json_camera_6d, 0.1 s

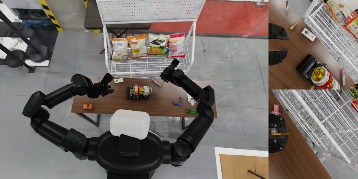R 255 -79 1359, 10 17 98, 80 57 -18, 12. L -171 -9 1219, 26 -5 97, 71 69 -15, 20. Camera 1327, -1 -35 -94
{"right": {"position": [0.255, -0.079, 1.359], "rotation": [0.585, -0.807, 0.082, 0.805, 0.565, -0.180], "gripper": 0.012}, "left": {"position": [-0.171, -0.009, 1.219], "rotation": [0.660, -0.720, -0.213, 0.706, 0.692, -0.150], "gripper": 0.020}}

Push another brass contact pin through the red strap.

{"right": {"position": [0.214, -0.083, 1.341], "rotation": [0.496, -0.865, 0.074, 0.866, 0.489, -0.103], "gripper": 0.000}, "left": {"position": [-0.171, -0.009, 1.219], "rotation": [0.660, -0.720, -0.213, 0.706, 0.692, -0.150], "gripper": 0.020}}
